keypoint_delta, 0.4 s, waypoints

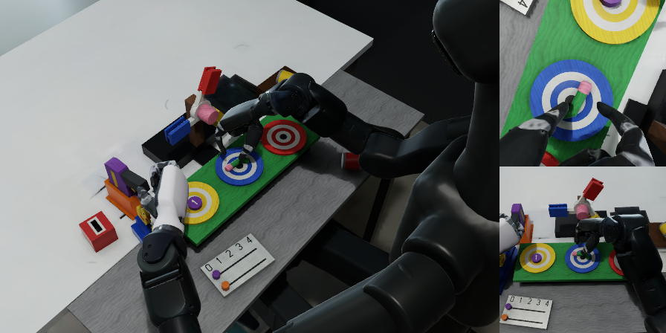R -38 938 783, -10 96 -25, -93 0 36, 30, tips 12 95 169, 13 144 186, -2 93 119, -22 96 123, -41 100 123. L -204 879 661, -66 51 55, 59 -11 80, 35, tips 31 103 166, 32 161 174, 30 105 106, 50 108 102, 68 113 99. Camera 1036, 0 78 62, 100 0 0

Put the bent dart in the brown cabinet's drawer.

R499501496498500504506500499t500500500i500500500 L505475497517529491528548471t500500500i500500500
